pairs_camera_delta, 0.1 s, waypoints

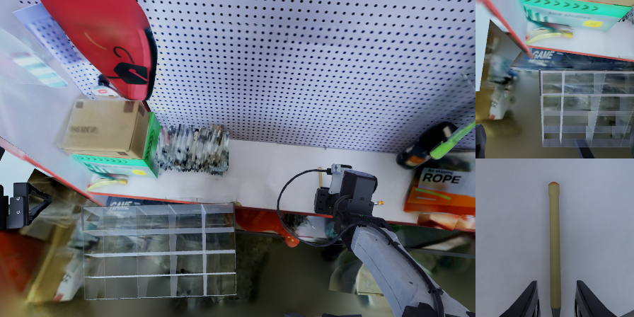R 259 103 695, 7 -14 99, 99 10 -6, 28. L -396 77 424, -1 4 100, 100 -5 1, 98. Camera 706, 0 -48 -88

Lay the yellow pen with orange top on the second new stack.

R: position x=+2 y=+5 z=+37 rotation rx=+0.4 ry=-0.2 rz=-0.3 grip=+1 | L: position x=+0 y=+0 z=+0 rotation rx=-0.4 ry=-0.4 rz=+0.0
